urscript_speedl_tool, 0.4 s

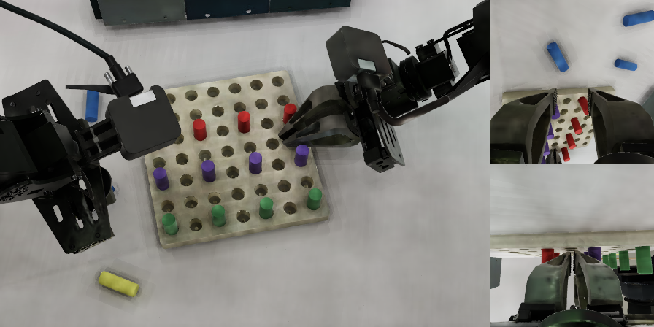R 52 674 344, -82 55 -15, 17 -2 -99, 2. L -152 626 280, 8 93 37, -39 -31 87, 31. Camera 702, 0 91 42, 100 0 0

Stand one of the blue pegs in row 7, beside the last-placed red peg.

speedl(in_tool([0.001, 0.000, 0.001, 0.00, 0.00, 0.00]), a=5) # right
rq_move(248) # right
speedl(in_tool([0.008, -0.003, 0.021, 0.08, 0.28, -0.10]), a=5) # left
rq_move(138) # left
